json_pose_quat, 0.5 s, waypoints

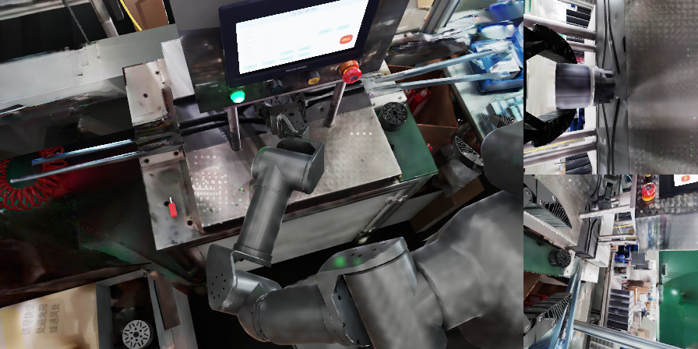R 263 -232 584, 95 14 -26, 15 -99 1, 105. L 568 122 503, 85 -18 -49, 21 98 0, 74. Camera 28 394 1423, 35 -15 -93, -40 -92 0
{"right": {"position": [0.263, -0.232, 0.584], "rotation": [0.040, -0.792, -0.062, -0.606], "gripper": 0.105}, "left": {"position": [0.568, 0.122, 0.503], "rotation": [0.502, 0.090, 0.859, -0.050], "gripper": 0.074}}

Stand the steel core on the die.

{"left": {"position": [0.593, 0.116, 0.506], "rotation": [0.512, 0.089, 0.853, -0.052], "gripper": 0.060}}
